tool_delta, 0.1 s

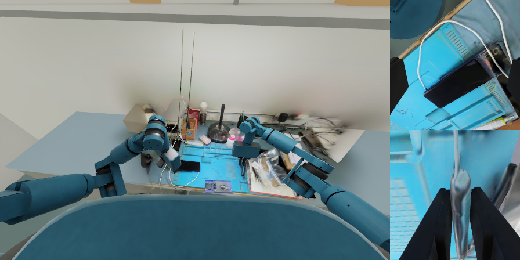R 286 758 409, -3 97 -26, 99 0 -12, 12. L -129 606 316, 0 100 0, -72 0 69, 72. Base. Head 0 48. Camera 782, -1 74 68, 100 1 0

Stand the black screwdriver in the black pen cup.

R495500480500500500493 L500500500500500500500 B500500500 E500500
